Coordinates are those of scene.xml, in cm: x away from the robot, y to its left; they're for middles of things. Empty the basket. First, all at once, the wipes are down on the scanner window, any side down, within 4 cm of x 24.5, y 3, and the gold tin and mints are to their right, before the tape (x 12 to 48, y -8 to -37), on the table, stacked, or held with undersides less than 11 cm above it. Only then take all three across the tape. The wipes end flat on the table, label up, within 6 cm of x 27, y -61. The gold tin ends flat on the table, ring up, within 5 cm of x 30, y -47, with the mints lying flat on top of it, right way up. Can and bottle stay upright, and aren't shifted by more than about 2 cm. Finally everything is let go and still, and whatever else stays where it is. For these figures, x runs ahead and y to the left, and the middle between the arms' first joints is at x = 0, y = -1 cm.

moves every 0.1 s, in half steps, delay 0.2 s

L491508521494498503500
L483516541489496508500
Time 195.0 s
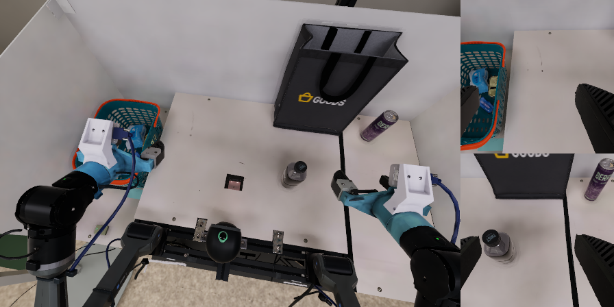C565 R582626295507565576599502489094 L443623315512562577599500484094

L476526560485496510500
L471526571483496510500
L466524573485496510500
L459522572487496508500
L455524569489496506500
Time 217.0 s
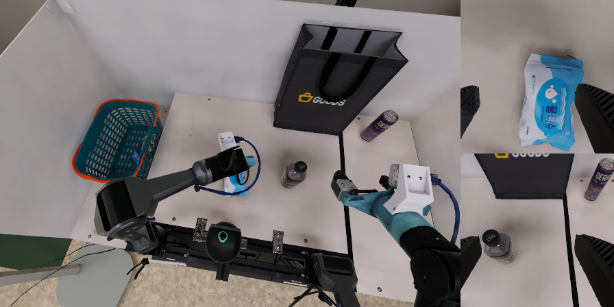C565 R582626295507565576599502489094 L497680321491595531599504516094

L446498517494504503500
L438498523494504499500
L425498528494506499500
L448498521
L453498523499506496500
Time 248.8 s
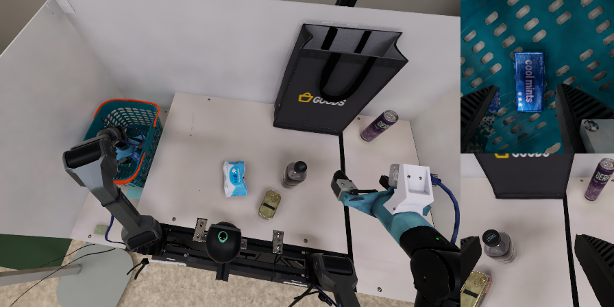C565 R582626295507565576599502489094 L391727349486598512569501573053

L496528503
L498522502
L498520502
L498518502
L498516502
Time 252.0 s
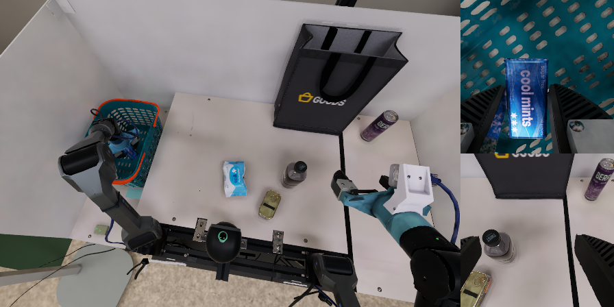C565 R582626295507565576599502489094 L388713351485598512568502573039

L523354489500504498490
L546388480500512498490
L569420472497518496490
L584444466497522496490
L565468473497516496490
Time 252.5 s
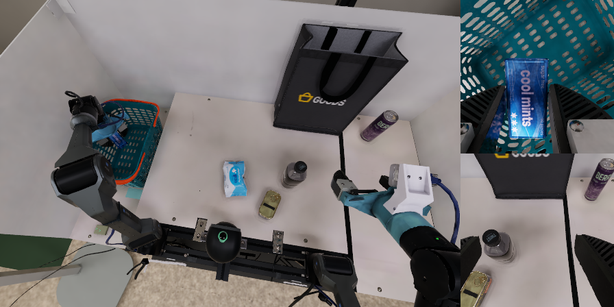C565 R582626295507565576599502489094 L389687350484598512569502573039

L566484469497516496490
L574494466499518496490
L589496460500522498490
L571496472502518498490
L569494476502518498490
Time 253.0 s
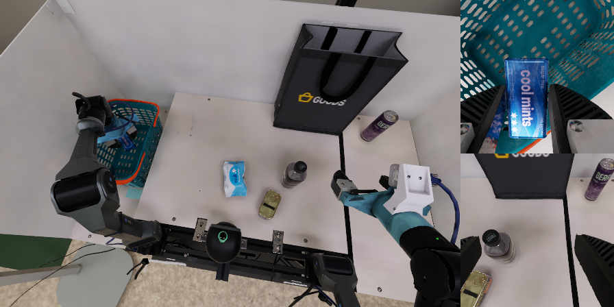C565 R582626295507565576599502489094 L402680345486598513576502565039

L573494476504518499490
L584494468504520499490
L565496475504514497490
L563496475504516499490
L569496472504518499490
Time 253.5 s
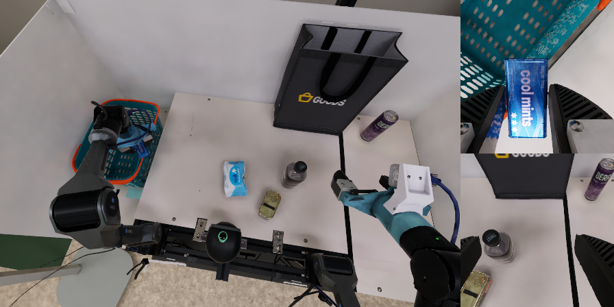C565 R582626295507565576599502489094 L419680338489598514585502552039

L582496467502520500490
L561496474502516500490
L559496472502514500490
L566496467502516500490
L577498461500520500490
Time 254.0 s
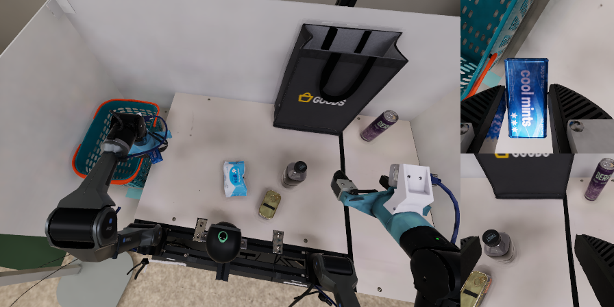C565 R582626295507565576599502490094 L432679333492598516591501542039

L558498468500516500490
L558498464498516502490
L563498459498516502490
L575500456498520502490
L553500462498514500490
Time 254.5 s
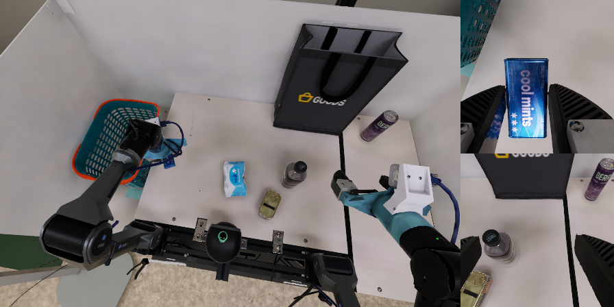C565 R582626295507565576599502490094 L444679328494598518595500532039

L553500462498514500490
L559500460498516502490
L573500456498520502490
L552500465498514502490
L552500465498514502490
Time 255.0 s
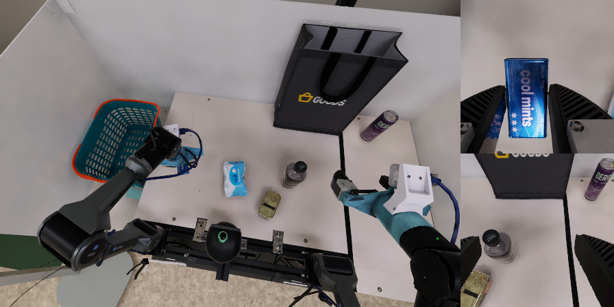C565 R582626295507565576599502490094 L460679321496598519598501519039

L558500464498516502490
L571500460498520502490
L555500470498514502490
L555500472500514502490
L560498470500516502490
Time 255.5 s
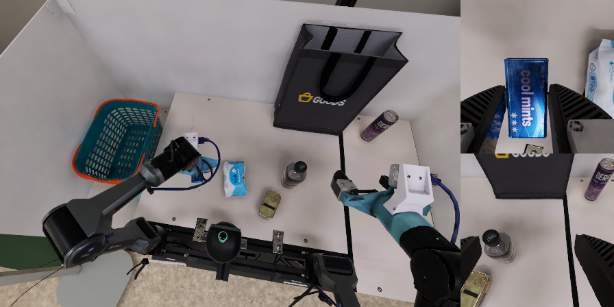C565 R582626295507565576599502490094 L474679315498598519600500507039

L574498464500520502490
L555498470498516502490
L555500470500516502490
L560500468500516502490
L572500462500520502490
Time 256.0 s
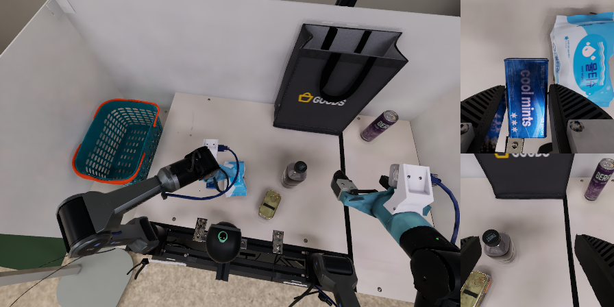C565 R582626295507565576599502490094 L487679309501598520600500495039

L553498471500514502490
L553498473500516502490
L558498470500518502490
L572498464500520500490
L553498471500516500490
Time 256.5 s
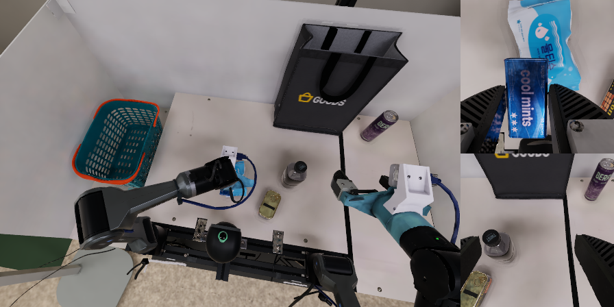C565 R582626295507565576599502490094 L499679304504598520599499485039

L553500471500516500490
L560500466500518500490
L574498462502520498490
L554498468500516500490
L554498468500516500490
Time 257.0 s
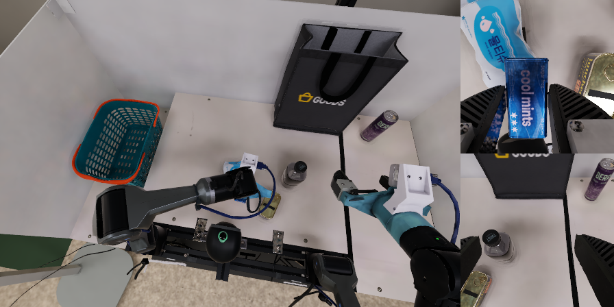C565 R582626295507565576599502490094 L515679298507598520596498472039

L558498468502518498490
L562498463502520498490
L554498466500520498490
L541506474500516502490
L530512480501512504490
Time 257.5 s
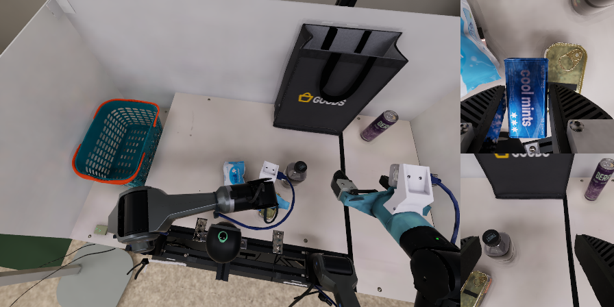C565 R582626295507565576599502490094 L528679292512597520592497462039

L521516479499510504490
L518512481499510504490
L514508484499508504490
L512506486498508502490
L510506485498506502490
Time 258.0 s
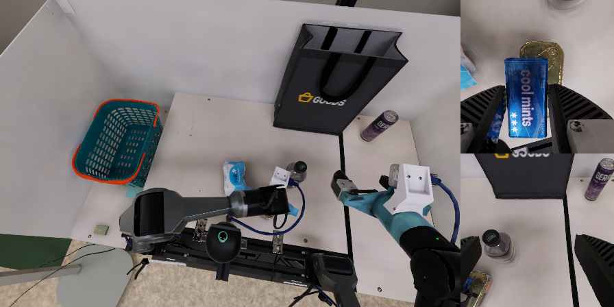C565 R582626295507565576599502490094 L534682290512597519590498456039

L510506485499506504490
L512506482499506504490
L506504485498506502490
L500500488
L497498490
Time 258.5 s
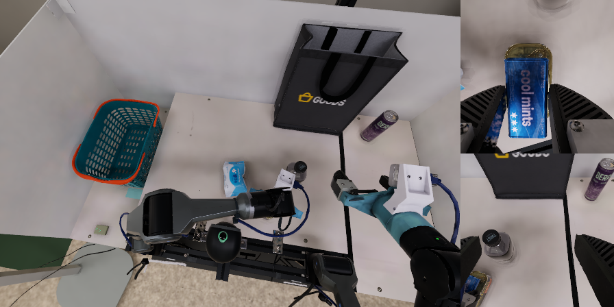C565 R582626295507565576599502490094 L537684288512598519589498454039

L495498491
L495498491
L495498491
L495498491
L497498492
L497498494
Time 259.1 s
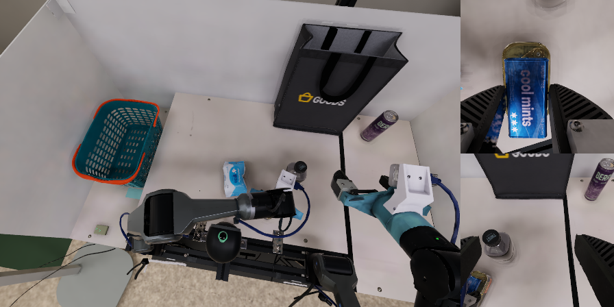C565 R582626295507565576599502490094 L538685288512598518588498453039

hold
hold
hold
hold
hold
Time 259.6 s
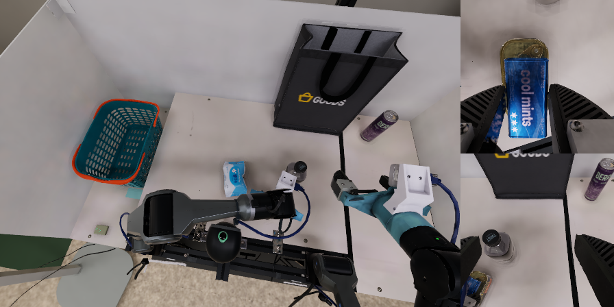C565 R582626295507565576599502490094 L538684287512598518588498452039

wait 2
L501504508500498502490
L502510512
L502510514500496502490
L504514516
L504520516501496504490
L504518518501494504490
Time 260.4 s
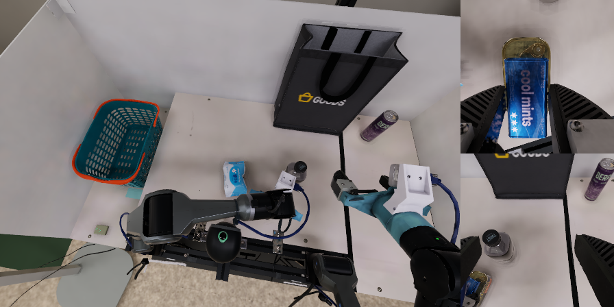C565 R582626295507565576599502490094 L537685287511598518588499452039

L504520514501496504490
L504520514501496504490
L506514511
L504510512
L506506511
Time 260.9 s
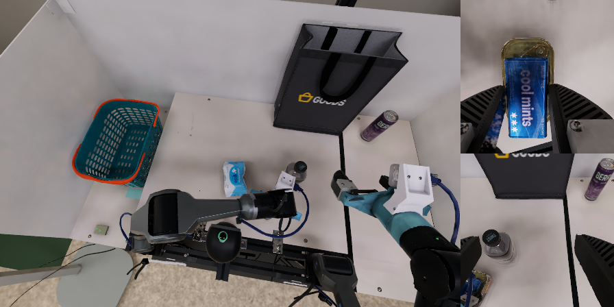C565 R582626295507565576599502490094 L537688288508598517588501453039

L506504511
L506504511
L506504511
L506502511
L503502508
L501500506
hold
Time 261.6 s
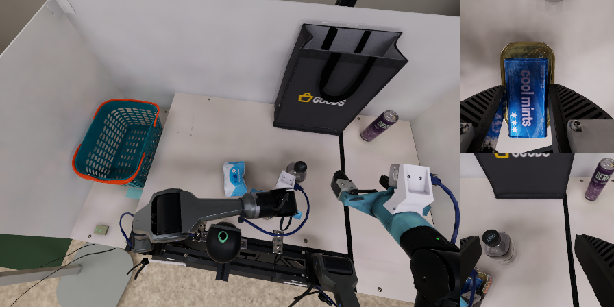C565 R582626295507565576599502490094 L537689289507598517589502454039

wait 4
L500500500500500500520
L500500500500500500520
L500500500500500500516
hold
hold
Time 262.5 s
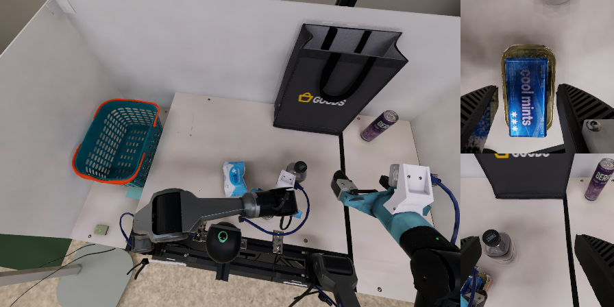C565 R582626295507565576599502490094 L537689289507598518589502454057

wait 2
L499476496501502494500
L497454492502502488500
L472444502502502488500
L445446514505500493500
L430458522
R493510505497500505500 L423472529504502501500
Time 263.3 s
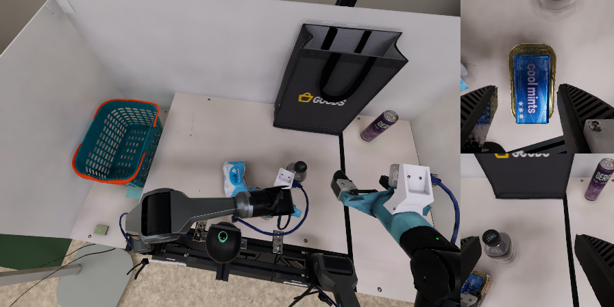C565 R582626295507565576599502490094 L536684289511598519589499454058

R483520510491500509500 L417482531505502503500
R478528517488502514500 L415488530505502505500
R488526514489502510500 L440492520505502503500
R482538515485504512500 L442492522
R472548518482502515500 L435490525504504499500
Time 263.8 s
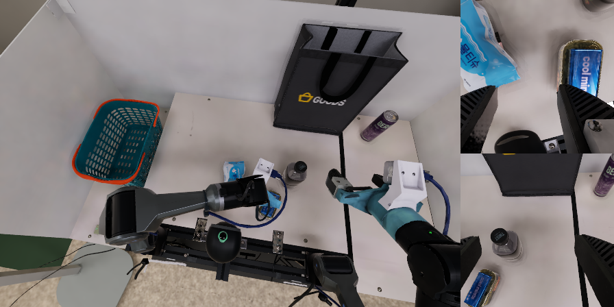C565 R579627296502567574599507490094 L519677295510597522590501456058

R461556522477504521500 L423488529506504499500
R474542518482504515500 L444492522506504497500
R466544515482504515500 L447492523505504495500
R455550512480504515500 L439492526505506495500
R445560514474506518500 L427490530505506495500
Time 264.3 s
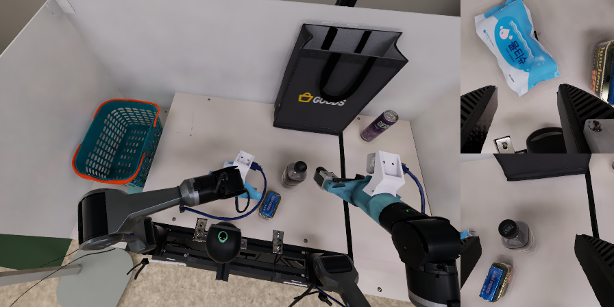C565 R573636299497575566598516487094 L506675301509597524590503457058

R465546511482506513500 L446492521505504495500
R465548507481508509500 L448492519503504495500
R456554502479508509500 L442492520503506495500
R444564502473510510500 L429490526505506495500
R460550501479508507500 L450494517503506495500
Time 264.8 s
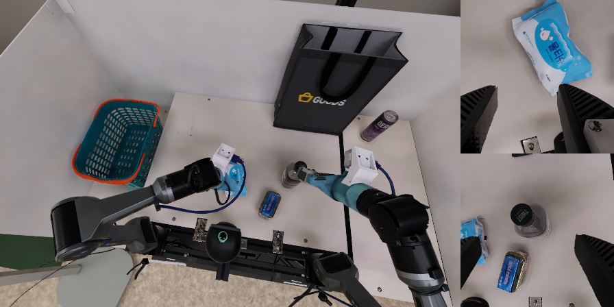C565 R564645301490584554596523482094 L492673306510596527590503457058

R461550495480508503500 L452494517503504495500
R456556490480508501500 L446494519503504494500
R447562485476510501500 L435492523505504493500
R462550489482508500500 L452494515503506494500
R466550485482510498500 L452494517503506494500
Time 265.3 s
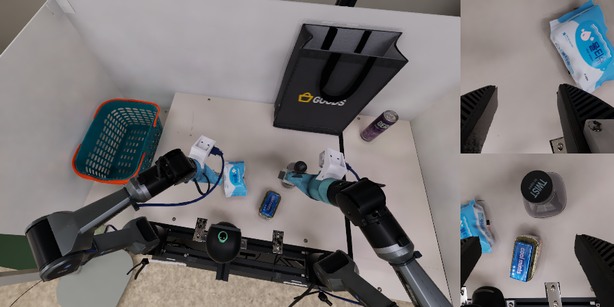C565 R553657299489591539593523473094 L478671312511595530590503457058

R463556477481510496500 L446494519505506493500
R458562471479512495500 L439492524505506493500
R468552476483510494500 L454494518505506495500
R475544477487508492500 L464494517505506495500
R481538478491508491500 L470496514505504495500
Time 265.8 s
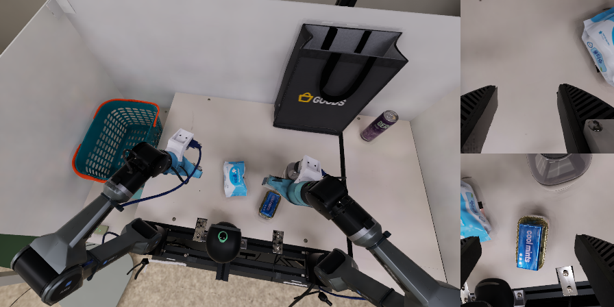C565 R544668294491596526592518464094 L464669317513594532590502457058

R485536480493506491500 L472494514505504493500
R489532481493506493500 L477496511503504494500
R492526487493506493500 L485496510503504495500
R494522489495504493500 L491496507503504495500
R497520490497504492500 L493496507503504495500
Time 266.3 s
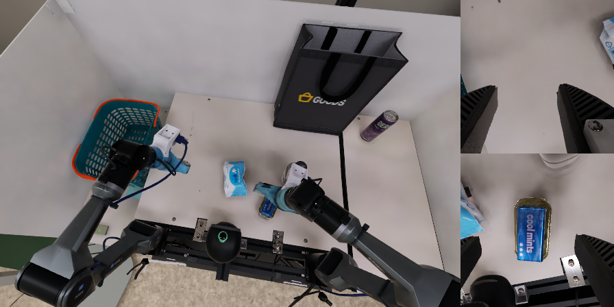C565 R539674290496598520591512459094 L455668320515593533590501456058

R499518490497502494500 L493496507503504495500
R499518492497502494500 L495496507503504495500
R499518492495502495500 L495494507503504495500
R499516494497502494500 L499494504503502495500
R501510496 L505496503503502495500
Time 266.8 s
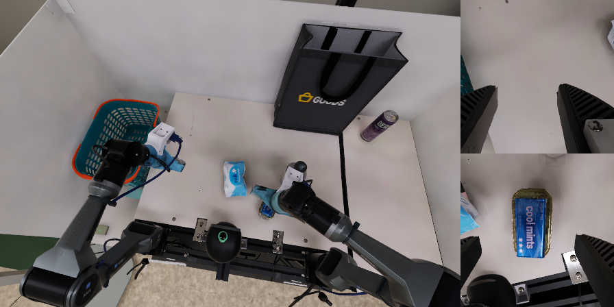C565 R537677288498598518590509457094 L452668322515593534590501455058

R504508497 L508496501
R506506499 L510496501
R508506501 L510496501
R508506501 L510496501
R506504501 L508496501
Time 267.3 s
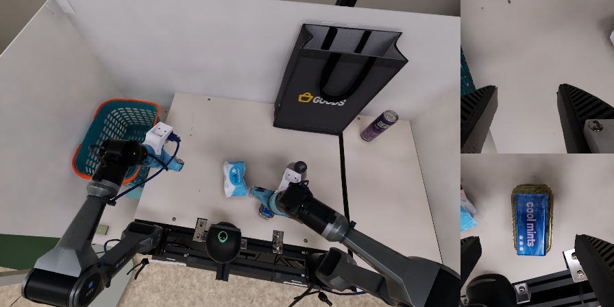C565 R536678287499599517590508456094 L451668322516593534589501455058

R504502499 L504498501
hold
hold
hold
hold
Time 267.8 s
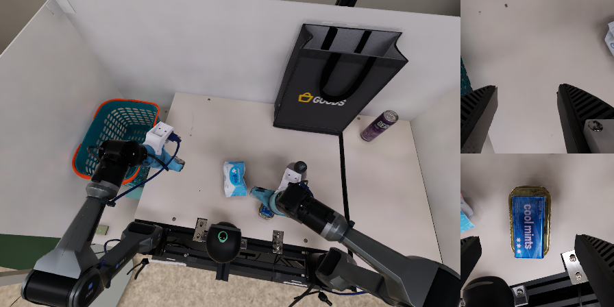C565 R537679287501599517590507456094 L452667322518592535589500454058

hold
R501516504495502497486
R501530510491504491486
R502550514488504489492
R498558518491504491500
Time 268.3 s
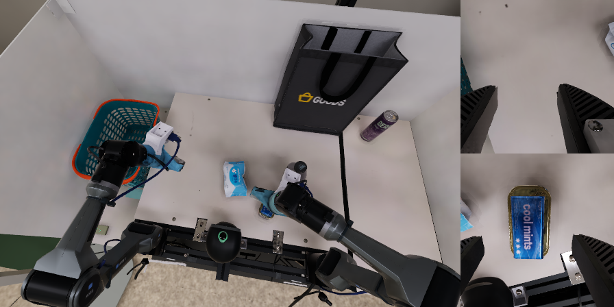C565 R537679287501599516590506456088 L452667322518592535589500455058

R496542517495504497500
R497538510
R499536508
R499536508
R499524508
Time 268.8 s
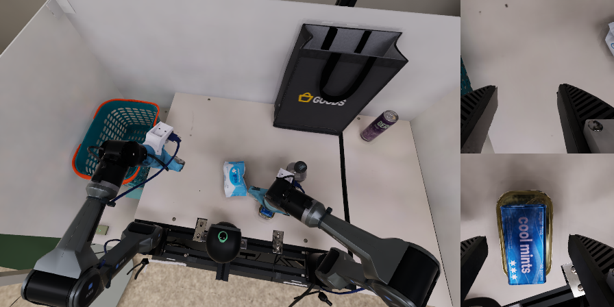C565 R538690289509599510589497454080 L452667322518592535589500455058

R499518508
R499516506
R499518506
R499518506
R499518506
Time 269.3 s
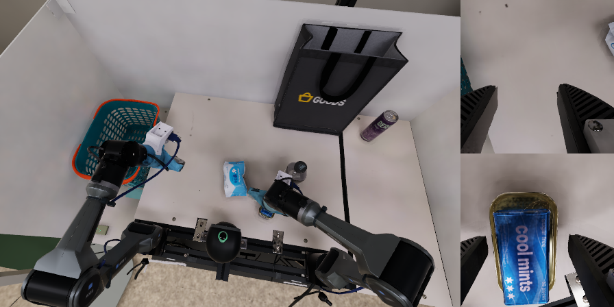C565 R538695289508599510589497454080 L452667322518592535589500455058

R501518506
R501514506
R501508506
R499502506
R499500506
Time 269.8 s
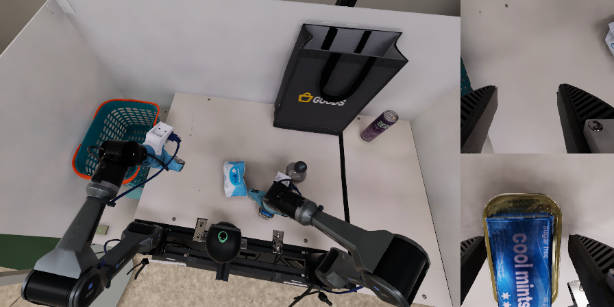C565 R538699289508599510589497454080 L452667322518592535589500455058

R501500504
hold
hold
hold
hold
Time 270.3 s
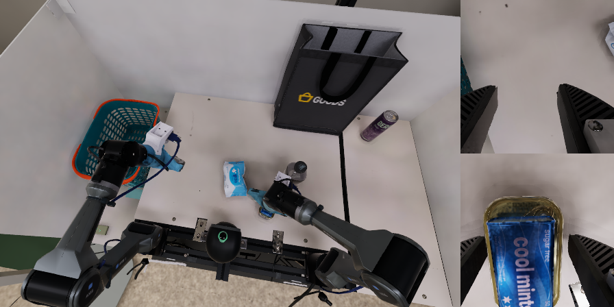C565 R538699290508599510589498454080 L452667322518592535589500455058

hold
R500500500500500500460
R500500500500500500460
R500500500500500500460
R500500500500500500460
R500500500500500500460
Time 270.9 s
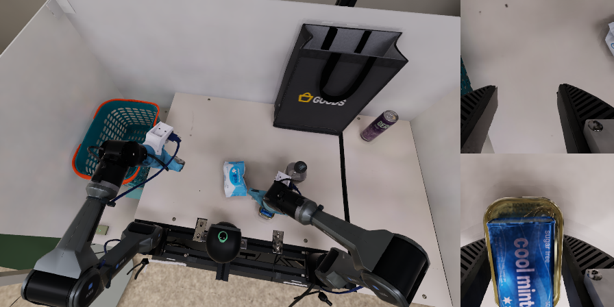C565 R538699290508599510589498454056 L452667322518592535589500455058

R500500500500500500460
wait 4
R500484500
R498468500
R526450496500498500490
R551434491
R571446486502494502490
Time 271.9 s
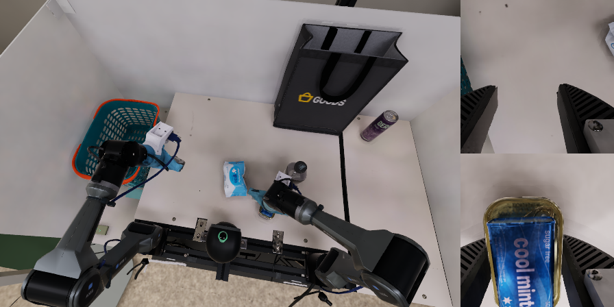C565 R539698290509599510588497453056 L452667322518592535589500455058

R580466479500492502490
R584482477498492500490
R554486483498494500490
R553486491500492502490
R562486496501492504490
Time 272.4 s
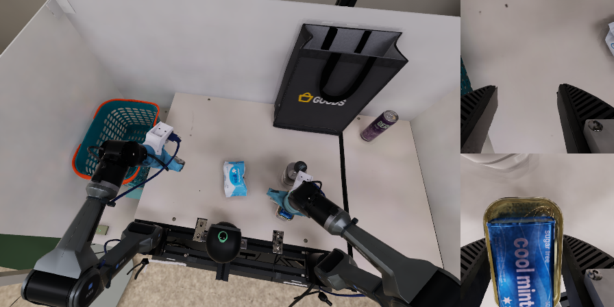C565 R554691287508599510589497455056 L452667322518592535589500455058

R576484498503492504490
R552486497502492502490
R551486503502492502490
R560486510500492502490
R575486516502492502490
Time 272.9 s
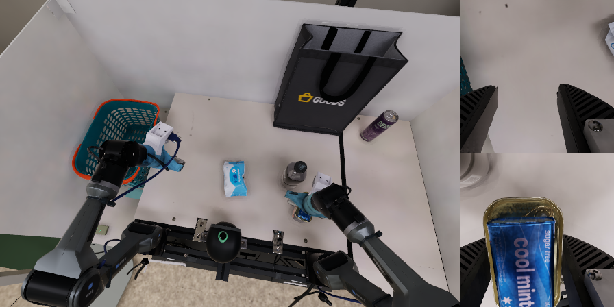C565 R567689286508599510590498457056 L452667322518592535589500455058

R552486511502492502490
R549484518503490504490
R556484525505490503490
R571482535504490501490
R551484531506492501490
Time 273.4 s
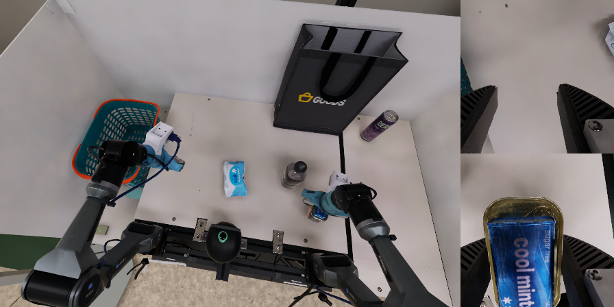C565 R581689287507599508591497458056 L452667322518592535589500455058

R552484537506492501490
R558482543506492501490
R571482549506492501490
R552482541508492501490
R554482541508492501490
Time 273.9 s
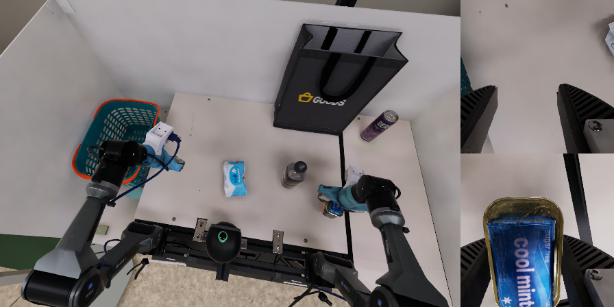C565 R594688291505600507592498461056 L452667322518592535589500455058

R561482544508492501490
R575482548508492501490
R554482539508494499490
R556482539508492499490
R564482542506492499490
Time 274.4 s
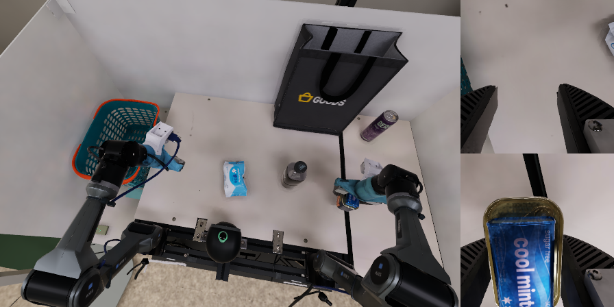C565 R607688297504600507593499464056 L452667322518592535589500455058

R577480546506492499490
R555482537506494499490
R553488535506494499490
R559494536506494501490
R570496541506494501490
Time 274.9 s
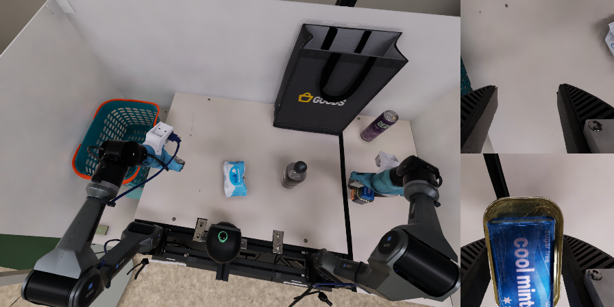C565 R619687302504600508594499466056 L452667322518592535589500455058

R553492533506494499490
R527506523506496499490
R508520517506496499490
R504526516506496499490
R504526516506498499490
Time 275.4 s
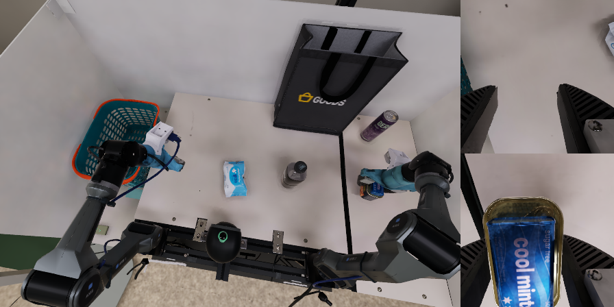C565 R630690307502600508595501468056 L452667322518592535589500455058

R504514516506498499490
R504508516508498497490
R504504516508498497490
R504506516508498497490
R502506516506498499490
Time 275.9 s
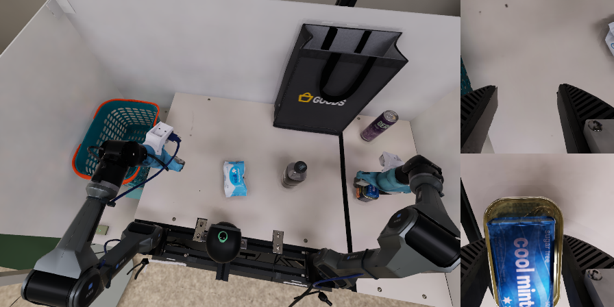C565 R630697307502600508595501469056 L452667322518592535589500455058

R502506514506498499490
R502508514506500499490
R499508510
R497506508
R497504506
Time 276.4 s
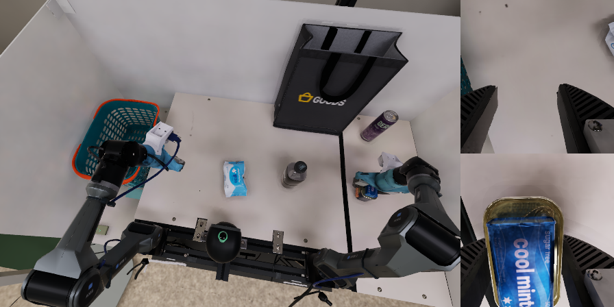C565 R631699308503599510595500469056 L452667322518592535589500455058

R495504507
R495504507
R497504506
R497504506
R497504506
R497504506
R498502502502498502521
R500500500502498502521
R500474500502500502517
R500444502
